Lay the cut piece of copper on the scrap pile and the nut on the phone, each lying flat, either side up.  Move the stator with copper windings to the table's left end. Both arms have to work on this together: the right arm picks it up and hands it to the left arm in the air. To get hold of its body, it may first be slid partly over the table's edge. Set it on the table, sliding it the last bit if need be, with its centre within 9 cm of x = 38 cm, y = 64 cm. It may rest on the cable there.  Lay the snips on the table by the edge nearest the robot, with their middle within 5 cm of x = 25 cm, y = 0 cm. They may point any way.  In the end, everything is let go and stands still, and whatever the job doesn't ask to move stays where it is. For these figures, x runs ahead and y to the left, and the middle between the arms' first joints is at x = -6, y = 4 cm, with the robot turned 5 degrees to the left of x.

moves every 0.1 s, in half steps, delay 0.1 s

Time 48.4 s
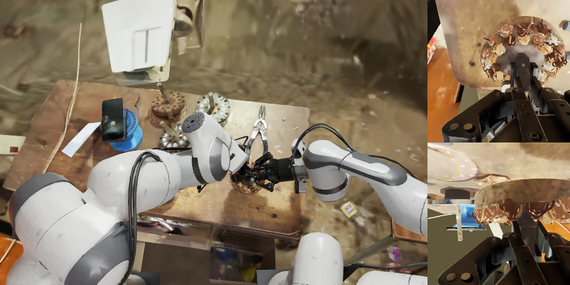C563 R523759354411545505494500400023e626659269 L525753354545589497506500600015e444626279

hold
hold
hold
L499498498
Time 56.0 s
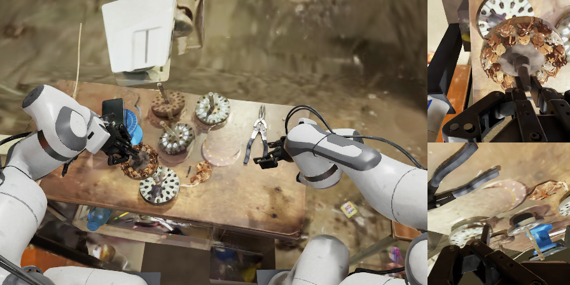C563 R535750371438574526438474426087e598633266 L436726357545589499503499600015e421623246

R513502527492518483500 L423508507496508499490
R512502529491520483500 L421512508496510501490
R514502531491522483500 L409516511496510501490
R511502526492516485500 L426512510496510501490
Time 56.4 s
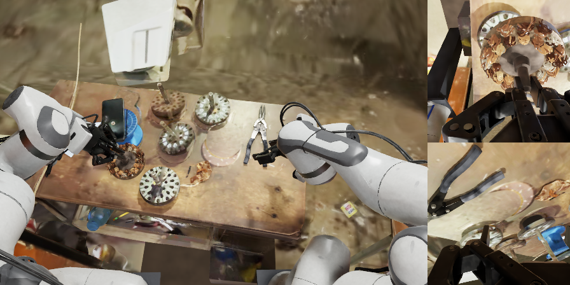C563 R536750373444578526431473433087e591629268 L424726358545589500503498600015e420623249

R512502529492516485500 L424518511494508500490
R512502529492518485500 L422522510494510500490
R511500533490520485500 L411528511494510498490
R509500528492516485500 L429524508494510498490
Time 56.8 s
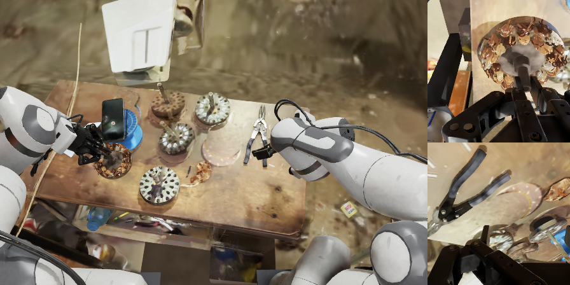C563 R537751376450582526425473440087e584627270 L414729359545589500502498600015e419623254

R509502528492516485500 L422526508494508500490
R509504528490518485500 L422528510494510500490
R509504528488520484500 L413530512494510500490
R510504524491514487500 L431526509494510498490
